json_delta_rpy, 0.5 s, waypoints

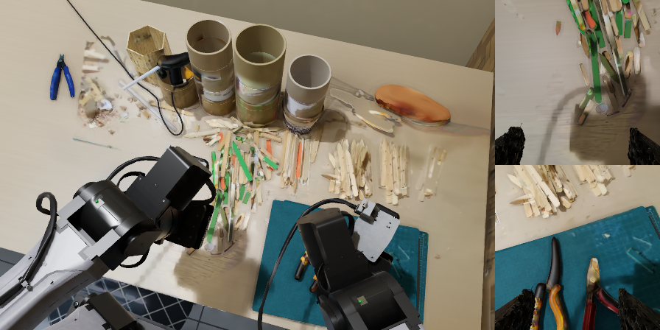R 261 -113 133, 59 -14 -80, -21 -98 1, 60. L 213 170 150, 37 0 -93, 0 -100 -1, 70. Camera 60 2 802, 38 13 -91, 33 -94 0

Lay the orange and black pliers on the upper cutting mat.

{"right": {"position": {"x": -0.8, "y": 1.1, "z": 4.3}, "rotation": {"roll": 1.1, "pitch": -0.2, "yaw": 0.5}}, "left": {"position": {"x": 0.3, "y": 0.1, "z": 0.1}}}
